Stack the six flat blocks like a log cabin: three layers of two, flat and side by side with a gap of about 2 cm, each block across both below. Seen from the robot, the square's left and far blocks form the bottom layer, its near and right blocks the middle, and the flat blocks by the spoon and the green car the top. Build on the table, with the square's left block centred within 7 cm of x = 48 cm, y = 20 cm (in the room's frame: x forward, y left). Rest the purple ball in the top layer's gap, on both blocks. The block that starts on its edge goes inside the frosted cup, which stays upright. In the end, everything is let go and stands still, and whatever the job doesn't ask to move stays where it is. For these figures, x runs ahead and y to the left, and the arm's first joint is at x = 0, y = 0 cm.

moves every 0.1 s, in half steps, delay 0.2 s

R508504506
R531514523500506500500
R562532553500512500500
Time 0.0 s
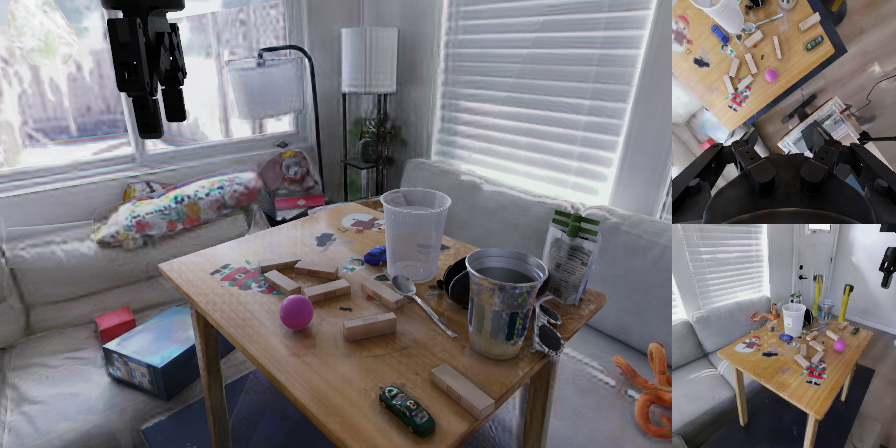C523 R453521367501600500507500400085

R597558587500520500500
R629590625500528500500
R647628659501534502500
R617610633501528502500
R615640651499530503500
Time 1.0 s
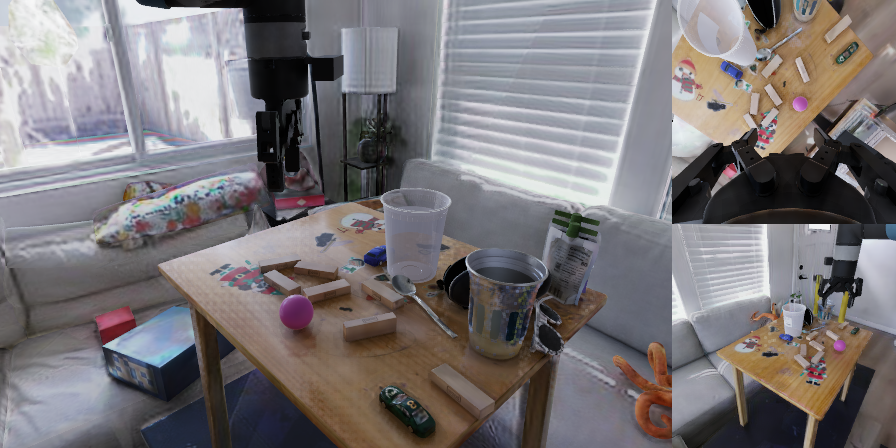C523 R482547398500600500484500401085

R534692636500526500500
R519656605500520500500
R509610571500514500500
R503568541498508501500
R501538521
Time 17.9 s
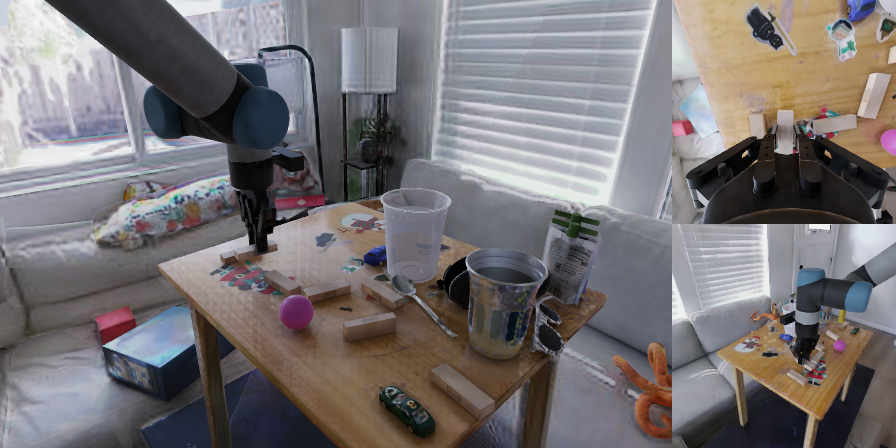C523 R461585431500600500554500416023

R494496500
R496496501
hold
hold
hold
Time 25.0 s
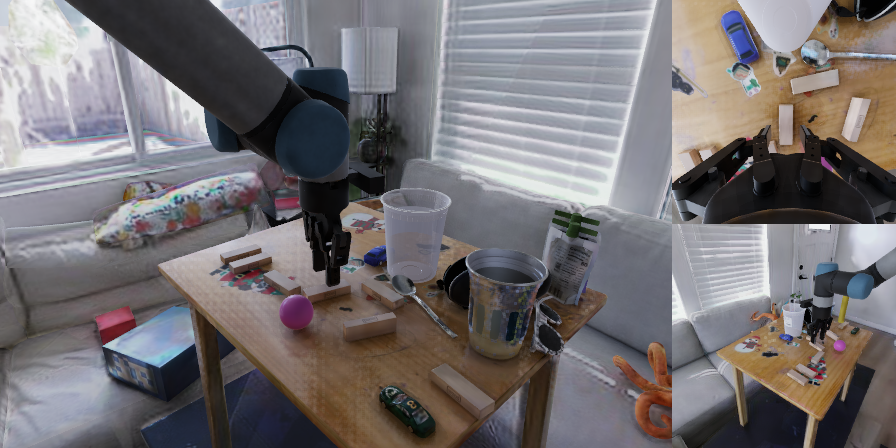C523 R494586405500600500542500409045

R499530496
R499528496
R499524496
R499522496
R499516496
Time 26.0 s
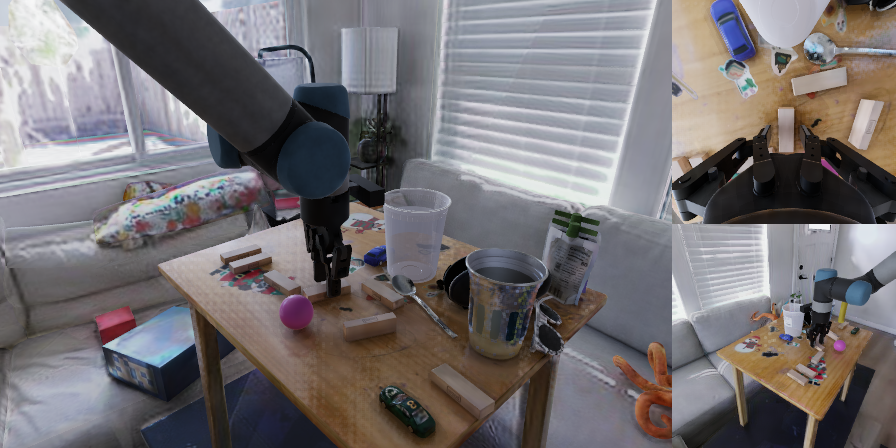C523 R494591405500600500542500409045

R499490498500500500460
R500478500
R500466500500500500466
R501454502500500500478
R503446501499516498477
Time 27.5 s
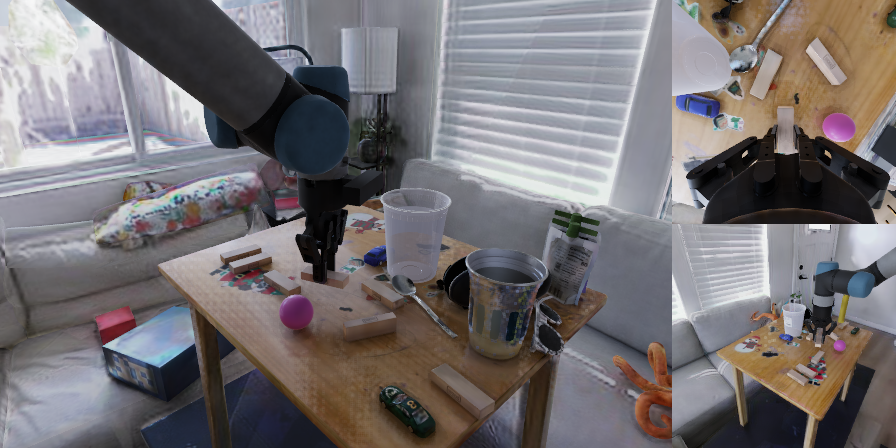C523 R493585404499600499449499414023

R506486504501542497490
R506486504501520497490
R506486504501510497490
R506486504
R504486505
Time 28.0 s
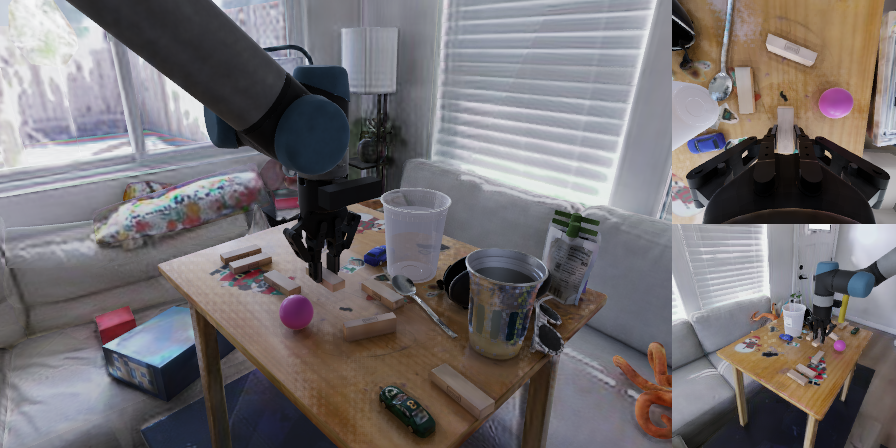C523 R493585404499600499420499440023

R503490503
R501494502
hold
hold
hold
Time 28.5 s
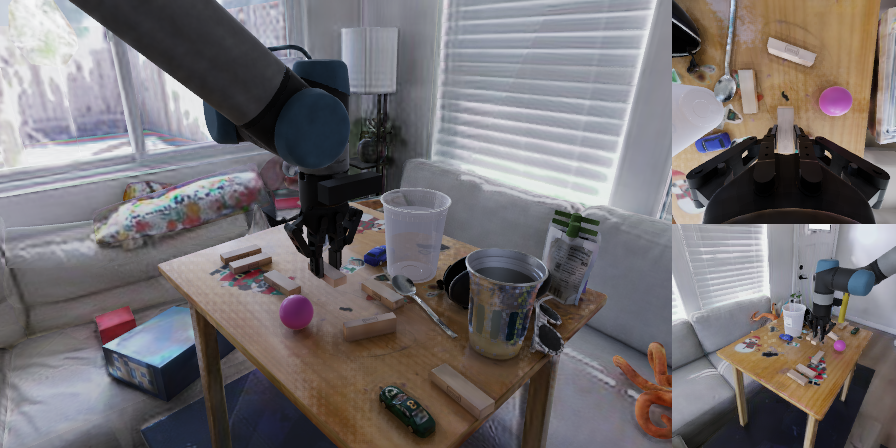C523 R494583404500600500418500442023

hold
hold
R477502520
R418504568
R335504624
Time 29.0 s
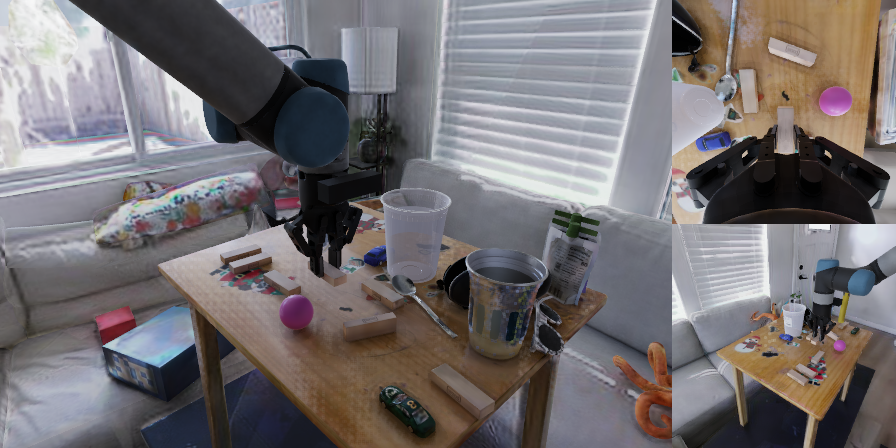C523 R494583405500600500419500442023

R259504662500504500490
R289504637
R271504627
R306504596
R357504564
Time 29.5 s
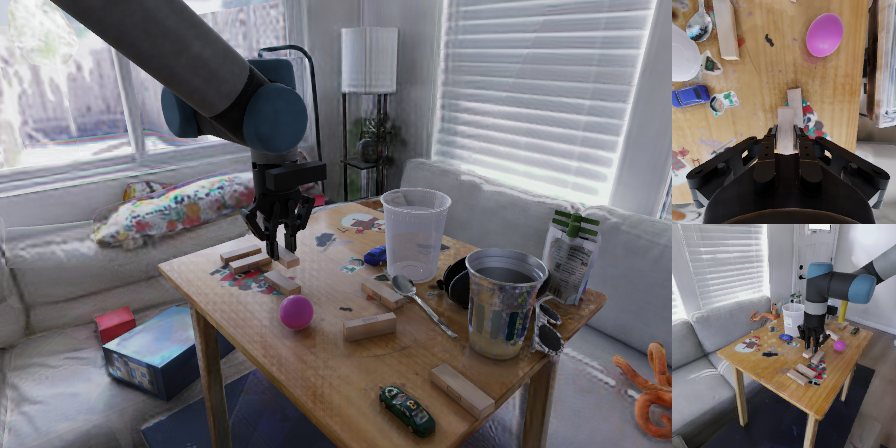C523 R471583422500600500419500442023

R405502539
R447502518
R473502507
R488502502
R494502500
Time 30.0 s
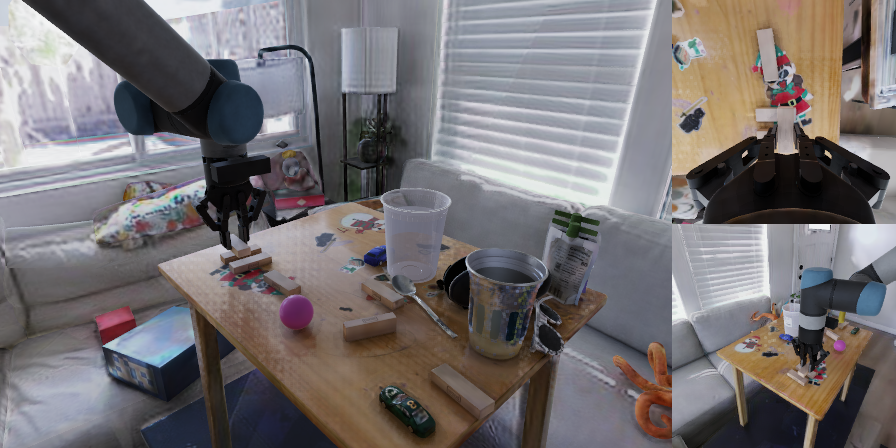C523 R451584432500600500418500442023

hold
hold
hold
hold
hold
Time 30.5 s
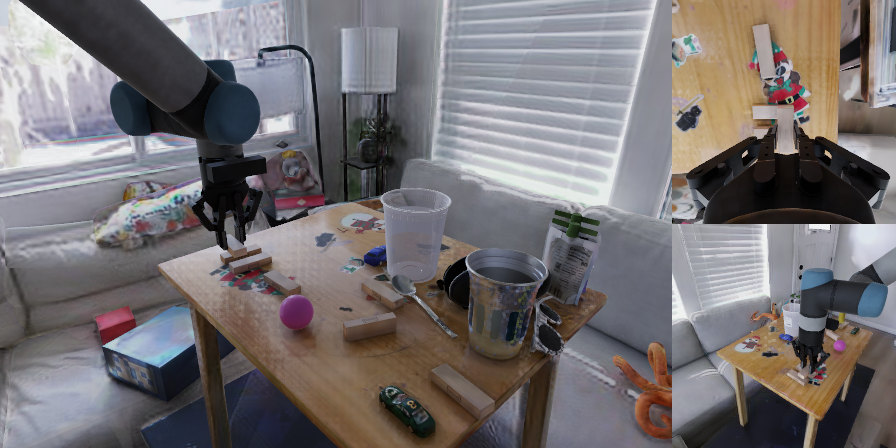C523 R450584432500600500418500443023

R502504499
R499508498
R499514498
R499522498
R499524498
R499526498
R499524498
R500522500
R500518500
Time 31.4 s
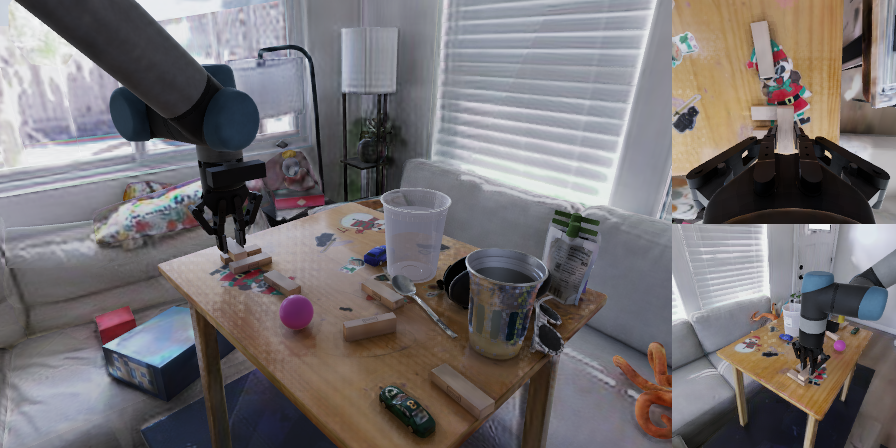C523 R450586432501600500418501443023

R500514500
R499512498499500503514
R499510498499500503509
R499496498499500503509
R499482498498500501509
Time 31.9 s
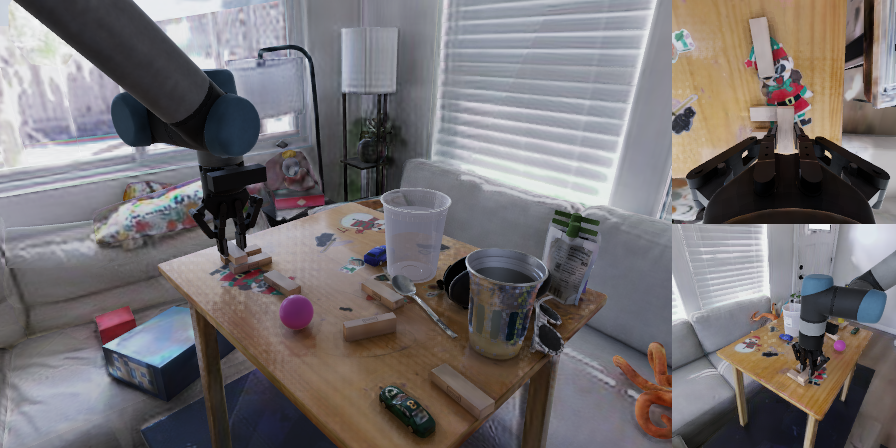C523 R450588432500600500418501443023

R500468500498500501509
R503456501
R503448503502486499513
R503442503502472499513
R503452503502472499513
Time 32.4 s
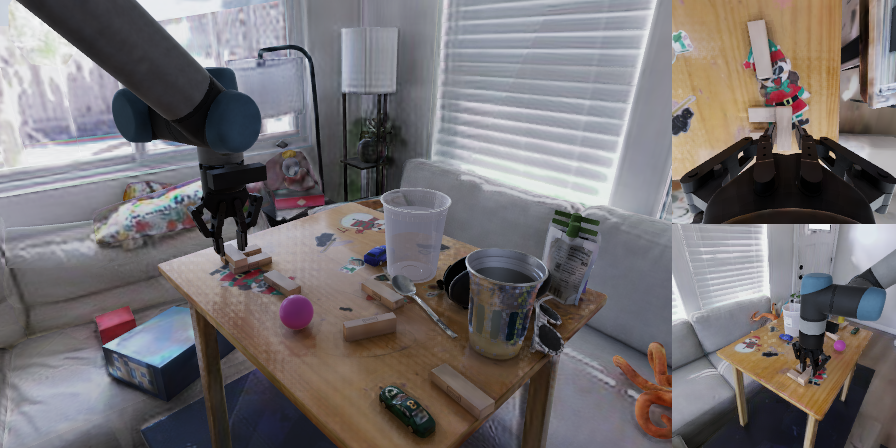C523 R449586431499600499418499443032

R503462503502478499513
R504474505502486499505
R504480505501492497500
R504484505
R504486505
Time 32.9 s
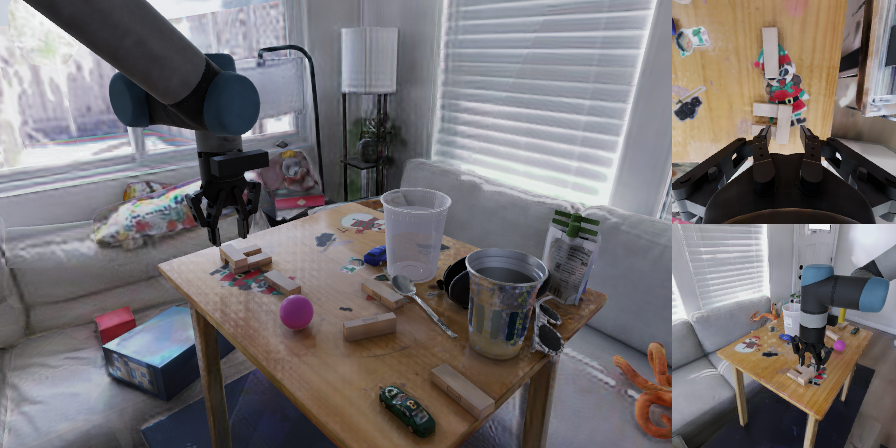C523 R449581431499600499425498434045

R502488506
R501492504
R501496502
hold
hold
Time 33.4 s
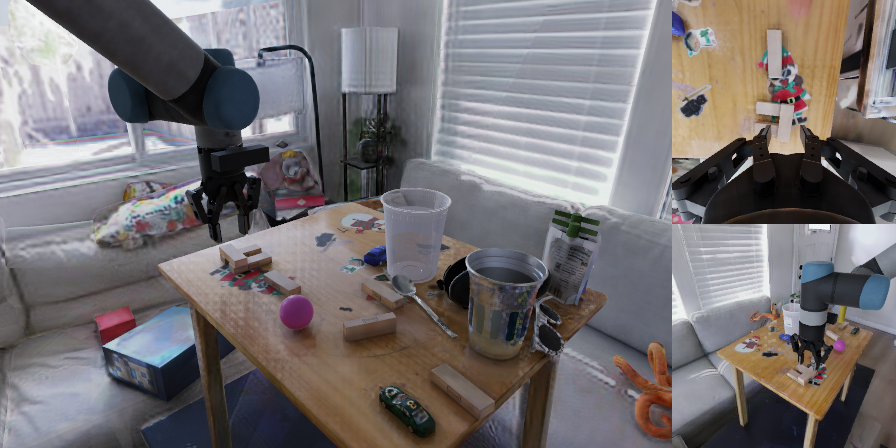C523 R450580431500600499426499433045

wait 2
R532510476
R603524425
R666540367
R679544348
R642536371
R592526410
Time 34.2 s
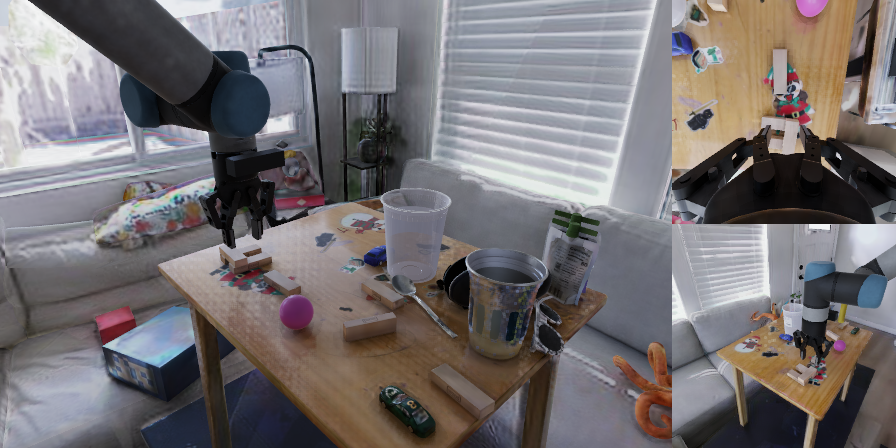C523 R460581425500600500426500433045

R547516446
R522510471
R509506484
R502504493
hold
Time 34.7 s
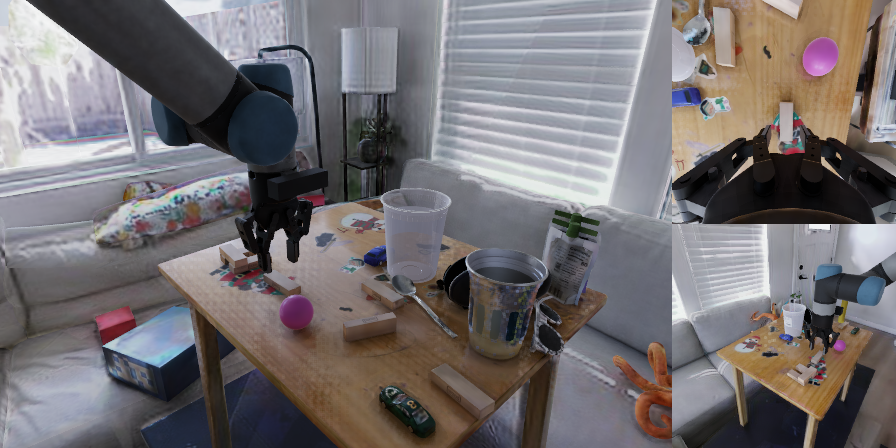C523 R474585412500600500426500433045

R496500501
R495498504
R496498506
R498498505
R497498503
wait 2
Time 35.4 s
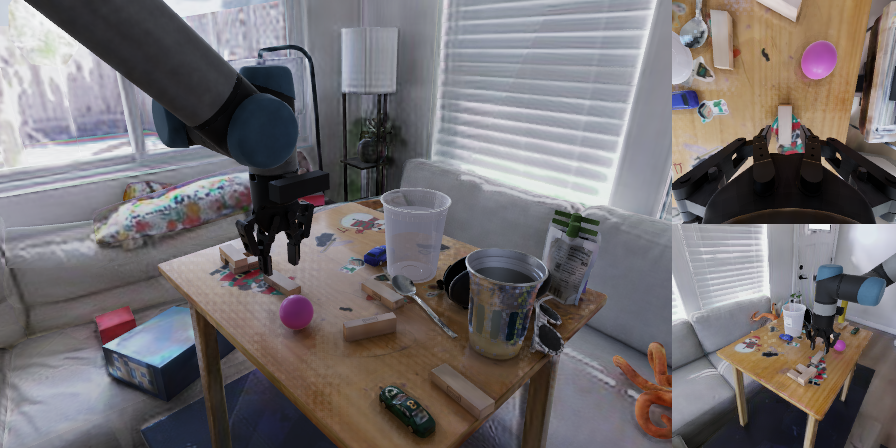C523 R474585411500600499426499433045

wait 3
R503512501
R500524500
R500524500
R499532498
R497538497
R497534497
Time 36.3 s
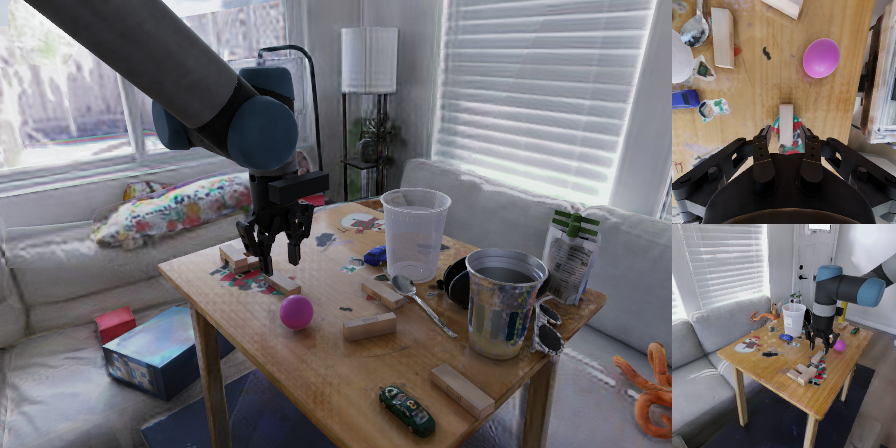C523 R475586412501600500426500433045

R496532495
R494530496
R494526496
R494524496
R494520496
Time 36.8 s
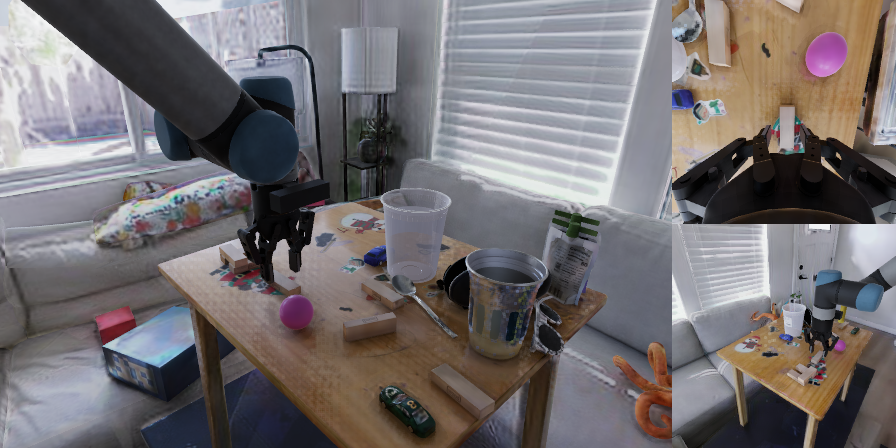C523 R475589412501600500426501433045

R494518496
R494514496
R494514496
R494512496499502503460
R494510496499502503460
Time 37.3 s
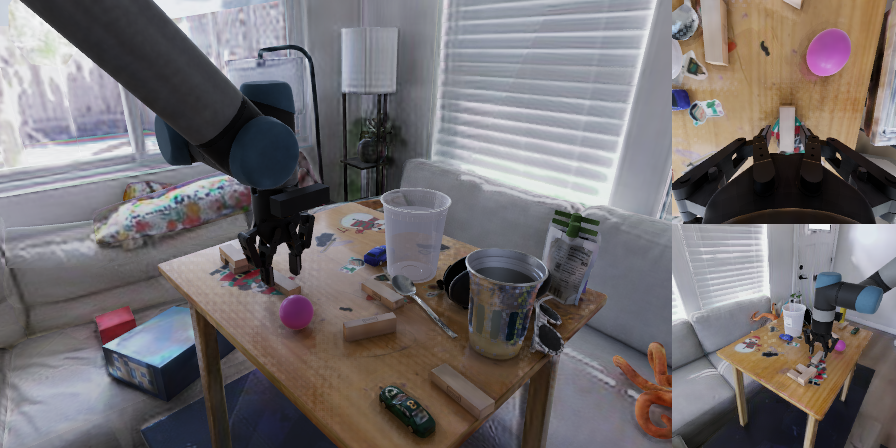C523 R475591412501600500426501433045

R497498497499500503460
R497484497
R499472498501500502466
R499460498500500500478
R503450501502514499478
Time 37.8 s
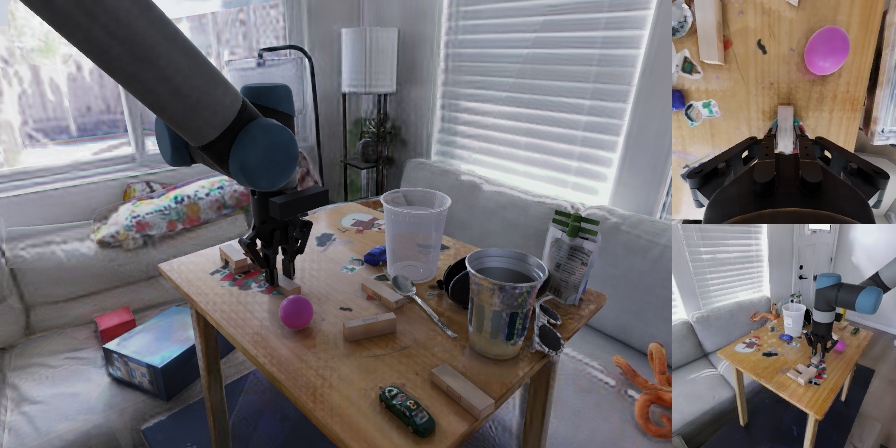C523 R474591411500600499426499433022

R505444502502528499478
R505454502501528497490
R507464502501522497490
R507474502501514497490
R507482502501508497490
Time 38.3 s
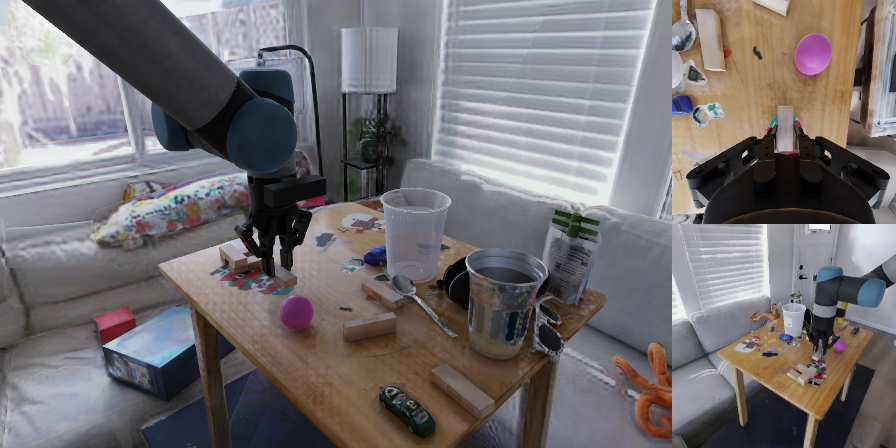C523 R473586411499600499421499439023

R507486502
R507488502
R505488502
R505492502
R503494501
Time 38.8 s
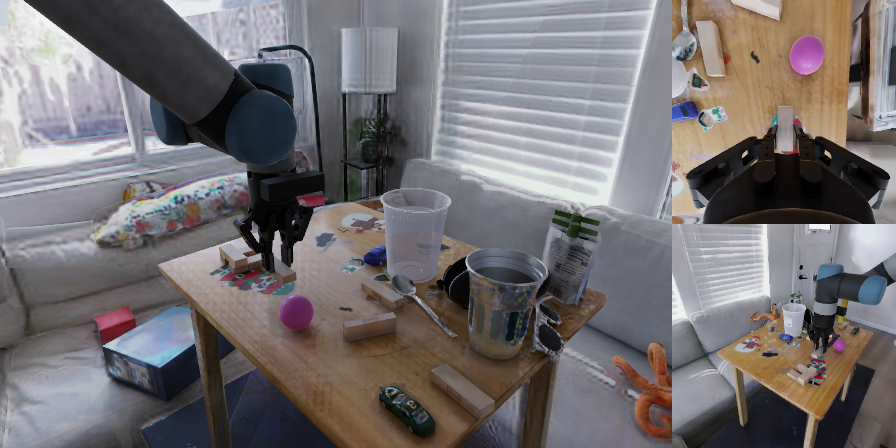C523 R474584411499600500418499443023

hold
hold
hold
hold
hold
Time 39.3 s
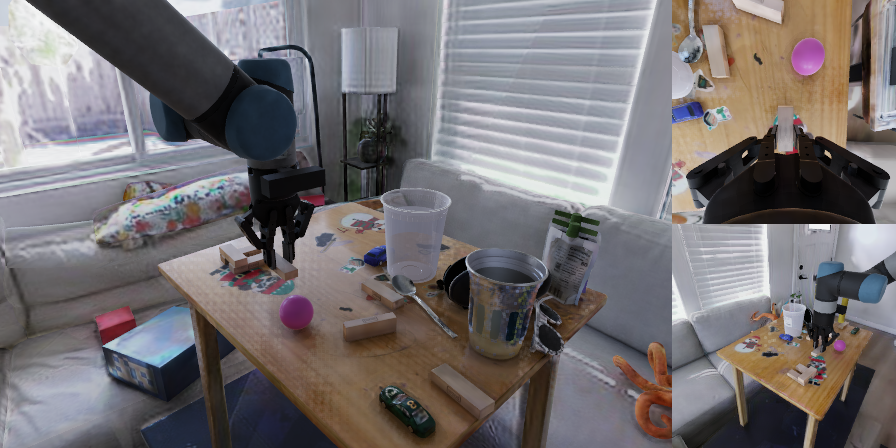C523 R474583411500600500418500443023

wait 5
R486500534
R448492608
R406486682
R389484701
R405488661
R431492608
R459496560
R479500530
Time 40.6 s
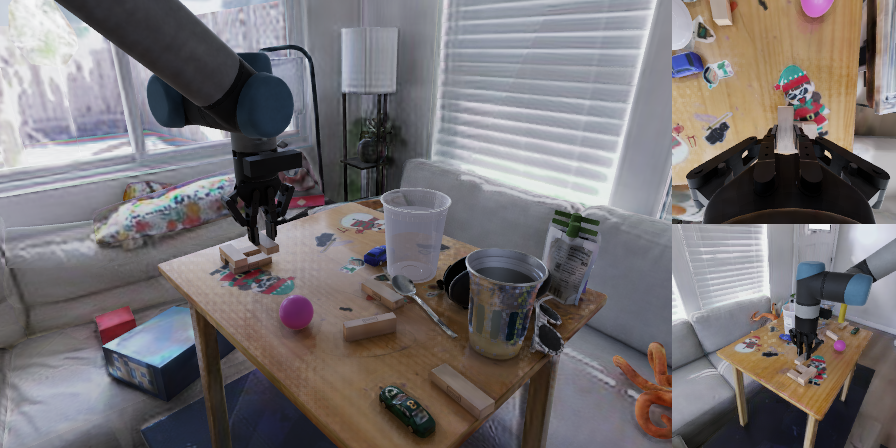C523 R463581433500600500418500443023

R491500516
R496502508
hold
R503502497
R504500494
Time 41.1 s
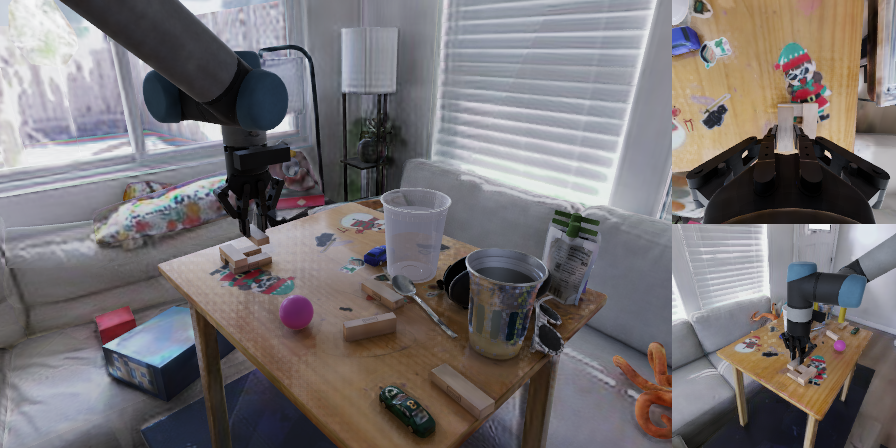C523 R459581439500600500418500443023

R504500494
R504500494
R502500495
hold
hold
hold
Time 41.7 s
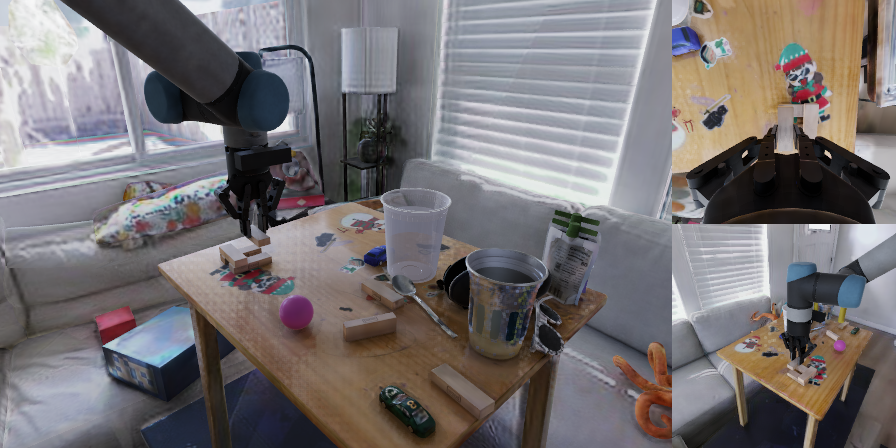C523 R459581438500600500418500443023

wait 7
R498510501
R496520501
R496522499
R496530499
R497534499
R497536499
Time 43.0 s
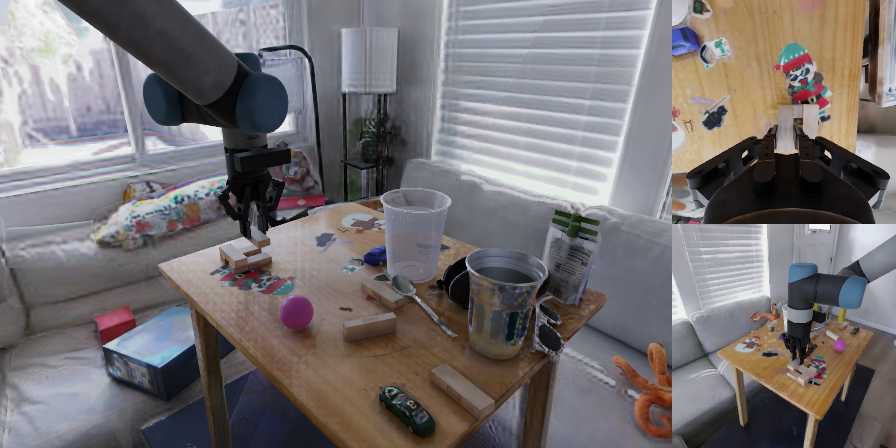C523 R459582438500600500418500443023

R497534499
R497532499
R497528497
R497524497
R497520497
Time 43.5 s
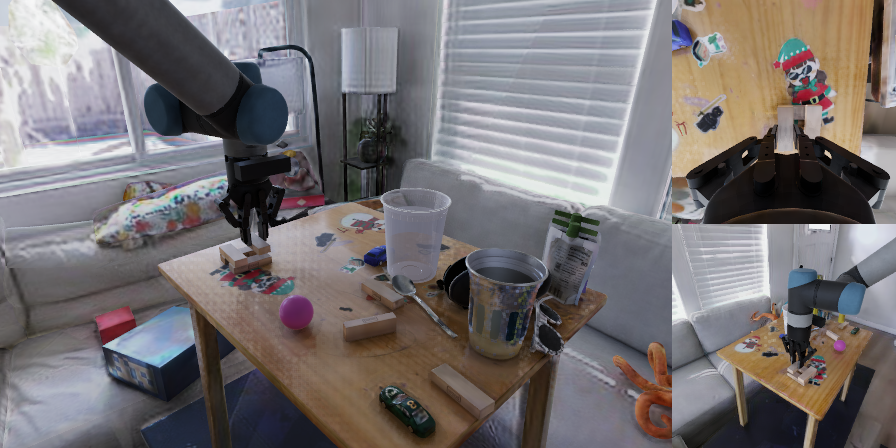C523 R459586438501600500418501443023

R497516499
R497514499499500503514
R499512498499500503509
R499498498499500503509
R499484498498500501509
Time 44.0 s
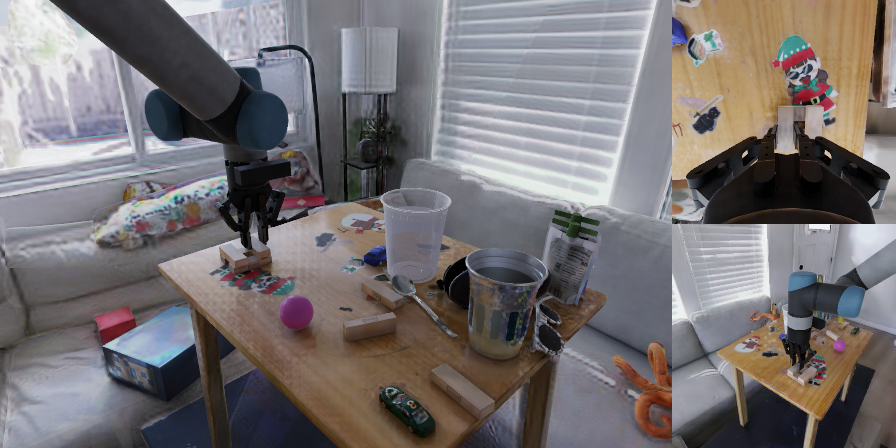C523 R459587438500600500418501443023

R499470498500500500509
R502456499
R503460501502540499540
R503466503502582499540
R504474505502622499540
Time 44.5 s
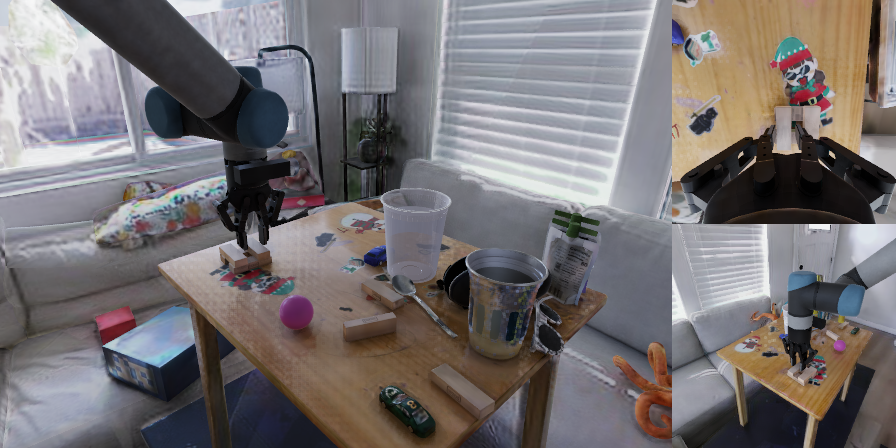C523 R458586438499600499417499444031

R504480505501648497540
R506484504501620497540
R506486504501584497528
R506486504501548497514
R504486505502524499513
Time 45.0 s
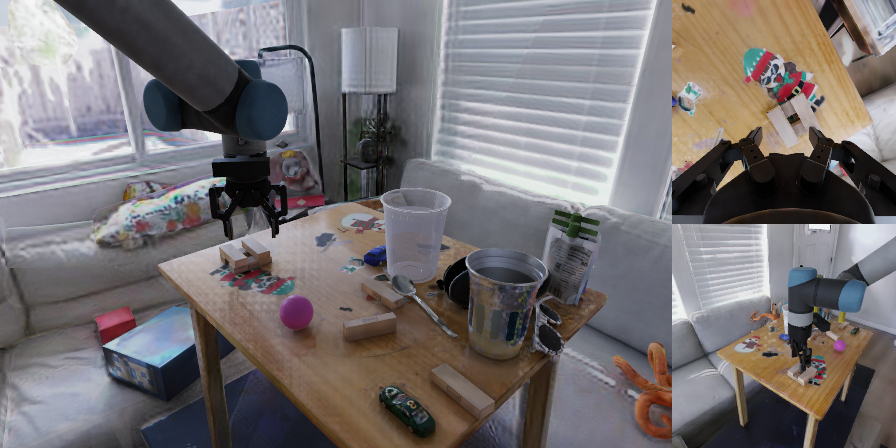C523 R458584438499600499400499495071

R504486505502512499507
R503486503
R503488503
R503490503
R503494501
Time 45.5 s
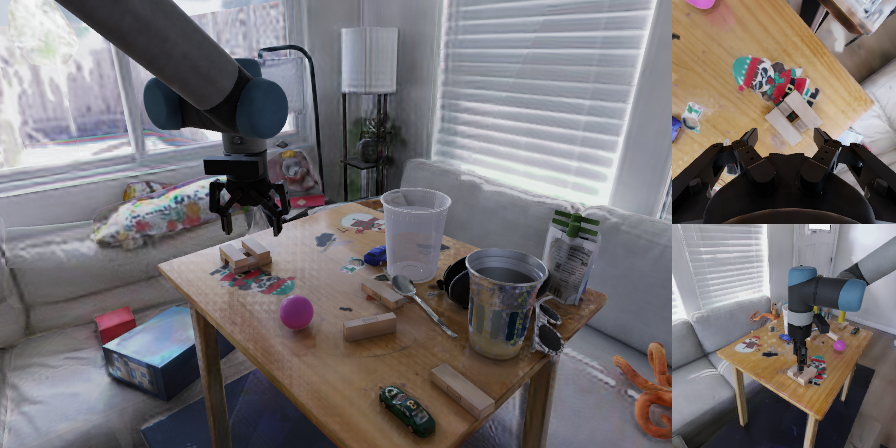C523 R459584438499600499401499512085

hold
hold
hold
hold
hold
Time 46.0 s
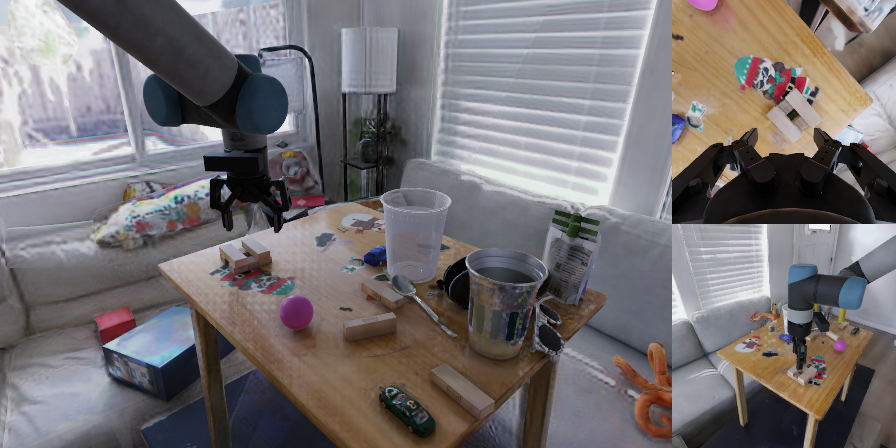C523 R459582438500600500401500512085

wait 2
R525504487500510500500
R594510453500536500500
R681518400500574500500
R761528337498608501500
R727526353498596501500
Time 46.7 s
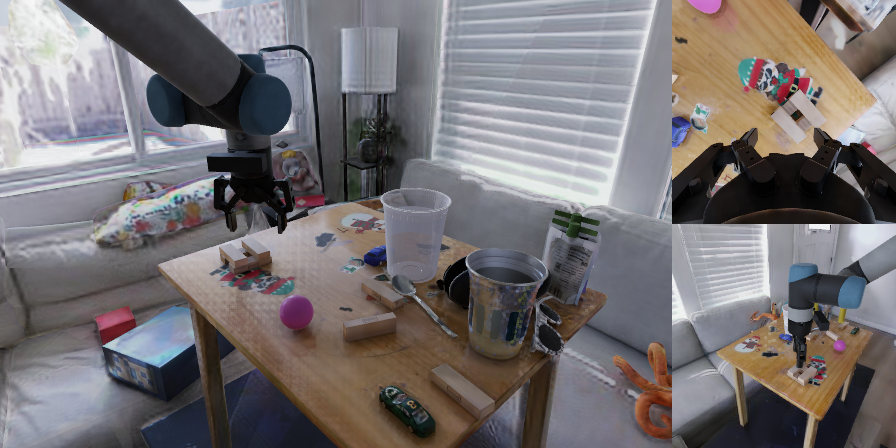C523 R463582436500600500401500517085

R668520386498572501500
R676522358500580500500
R680522335500586500500
R648520359500572500500
R629518371500564500500
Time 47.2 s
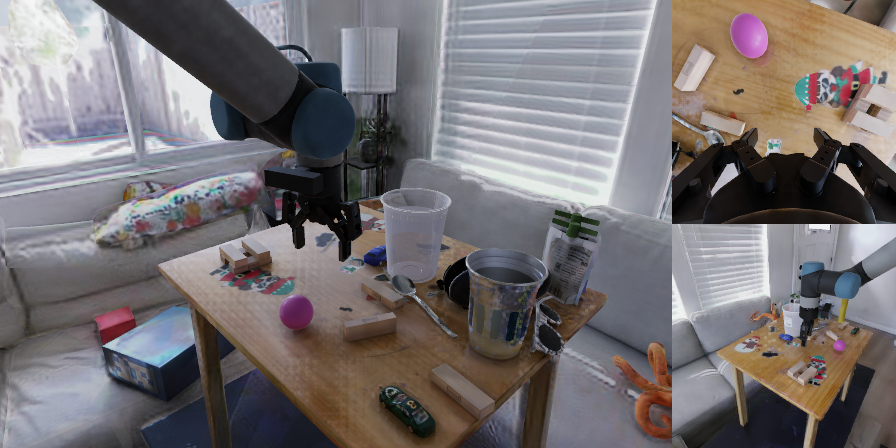C523 R494585417500600500418500558085

R582514413500542500500
R550510447500526500500
R528506469500514500500
R514506487498506501500
R506504494
